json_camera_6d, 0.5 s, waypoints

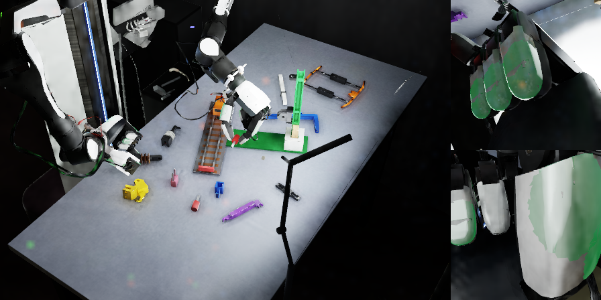R -248 25 1448, 26 68 69, 6 70 -71, 20, tips 34 94 71, 35 49 76, 22 75 8, 38 73 -4, 53 71 -16. L 28 -29 1383, -34 94 -10, 93 33 -15, 14, tips 28 -92 77, 26 -52 79, 19 -74 16, 36 -73 4, 52 -73 -7. Camera 1044, 0 -71 -70
{"right": {"position": [-0.248, 0.025, 1.448], "rotation": [0.963, -0.225, -0.146, 0.056, 0.702, -0.710], "gripper": 0.020, "thumb": [0.034, 0.094, 0.071], "index": [0.035, 0.049, 0.076], "middle": [0.022, 0.075, 0.008], "ring": [0.038, 0.073, -0.004], "little": [0.053, 0.071, -0.016]}, "left": {"position": [0.028, -0.029, 1.383], "rotation": [0.110, 0.142, 0.984, 0.934, 0.325, -0.151], "gripper": 0.014, "thumb": [0.028, -0.092, 0.077], "index": [0.026, -0.052, 0.079], "middle": [0.019, -0.074, 0.016], "ring": [0.036, -0.073, 0.004], "little": [0.052, -0.073, -0.007]}}

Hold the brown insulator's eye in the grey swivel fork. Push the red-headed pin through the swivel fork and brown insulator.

{"right": {"position": [-0.248, 0.025, 1.448], "rotation": [0.963, -0.225, -0.146, 0.055, 0.699, -0.713], "gripper": 0.008, "thumb": [0.034, 0.094, 0.071], "index": [0.035, 0.049, 0.076], "middle": [0.022, 0.075, 0.008], "ring": [0.038, 0.073, -0.004], "little": [0.053, 0.071, -0.016]}, "left": {"position": [0.035, -0.080, 1.376], "rotation": [-0.240, 0.236, 0.942, 0.930, 0.333, 0.154], "gripper": 0.000, "thumb": [0.028, -0.093, 0.077], "index": [0.026, -0.051, 0.079], "middle": [0.019, -0.074, 0.016], "ring": [0.036, -0.073, 0.004], "little": [0.052, -0.073, -0.007]}}
